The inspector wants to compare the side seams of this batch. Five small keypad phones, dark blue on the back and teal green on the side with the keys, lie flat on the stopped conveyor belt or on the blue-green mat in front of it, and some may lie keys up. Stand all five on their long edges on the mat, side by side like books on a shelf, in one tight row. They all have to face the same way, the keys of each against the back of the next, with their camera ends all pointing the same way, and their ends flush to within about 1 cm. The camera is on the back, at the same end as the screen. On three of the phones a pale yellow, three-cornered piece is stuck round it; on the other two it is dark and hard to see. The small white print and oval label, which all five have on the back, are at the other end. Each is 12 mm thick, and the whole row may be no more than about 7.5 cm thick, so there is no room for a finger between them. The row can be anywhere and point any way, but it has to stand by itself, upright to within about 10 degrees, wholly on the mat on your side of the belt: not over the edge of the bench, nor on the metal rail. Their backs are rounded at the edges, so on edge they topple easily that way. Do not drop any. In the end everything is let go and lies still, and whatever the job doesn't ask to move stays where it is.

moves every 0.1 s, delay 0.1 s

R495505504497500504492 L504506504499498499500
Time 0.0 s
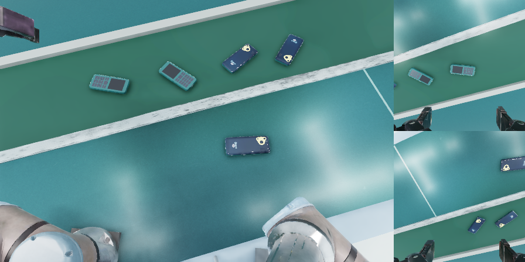C567 R597587317504587548400500509087 L417588333504589546400500508088

R491510508494500507492 L508511507498497498500
R477524520485501517492 L520527518495491496500
R465535531477502526490 L530542528492487494500
R452548542468503535500 L541557538489482492500
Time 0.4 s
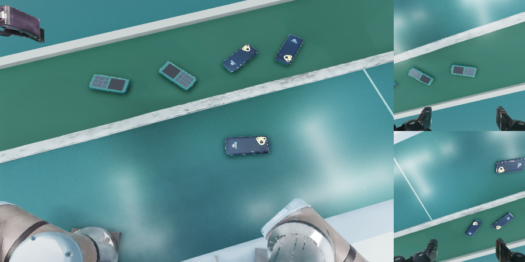C567 R594589319498590544401493509079 L419590334504589545400502505088

R443558550461504541500 L549569545487478491500
R437563555456504544500 L555576549486475491500
R433566557453504546500 L558580551485473491500
R431567559450503546500 L559582553485472492500
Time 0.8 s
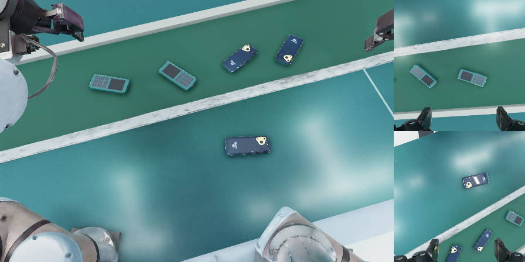C567 R582602330468593517408465517077 L430605345503593536401509487088

R431567559449502546500 L559583553485472493500
R431567560448501545500 L560583554485472494500
R432567561447501544500 L560582554486472494500
R432566561446500543500 L560583554486471495500
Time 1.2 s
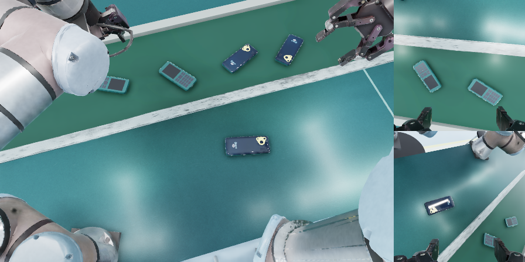C567 R564620346431569478429443541077 L446627359502597523409511461088

R433566562446498542500 L560583554486471496500
R439561557450497538500 L560583554486471497500
R444557553454496535500 L560583554485471498500
R456545542464497527500 L555576550487473498500
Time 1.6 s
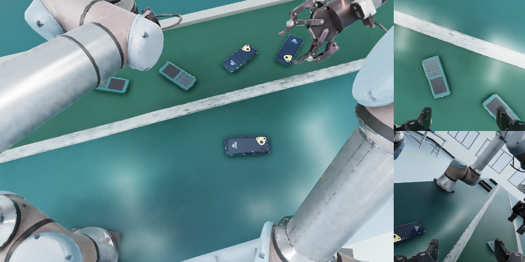C567 R549635361415527455448445565077 L460647372501599512421508439088

R466535532472497520500 L551570546488475499500
R478523521482498513500 L540555536491480499500
R487514513490499508500 L531542527493485500500
R493508507495500504500 L520527517495491500500
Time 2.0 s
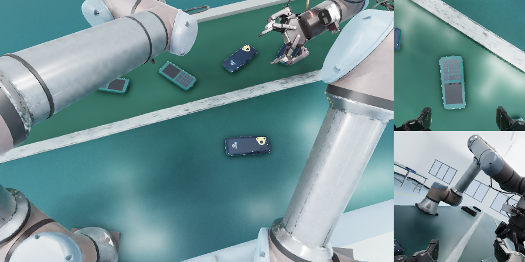C567 R541642368414504450454452575077 L470661381500600503434503425088

R497504504498500502500 L512517510497495500500
R498503502 L506509505498497500500
R499502501 L503505503
L502502501
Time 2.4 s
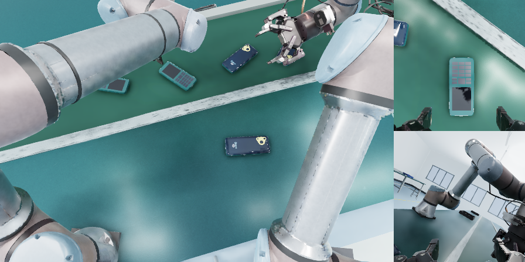C567 R540643369414500450456453576077 L474667385500600500438500421088

hold
hold
hold
hold
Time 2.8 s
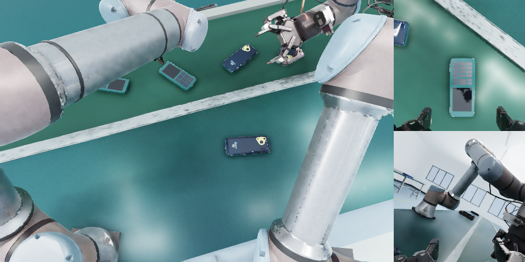C567 R540644369414500450456453576077 L474667385500600500439500421088

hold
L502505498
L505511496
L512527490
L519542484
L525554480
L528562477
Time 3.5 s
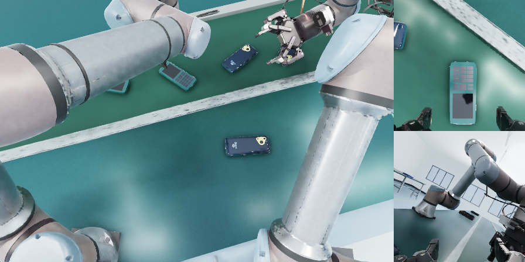C567 R540644369414500450456453576077 L477672383500600500439500421088

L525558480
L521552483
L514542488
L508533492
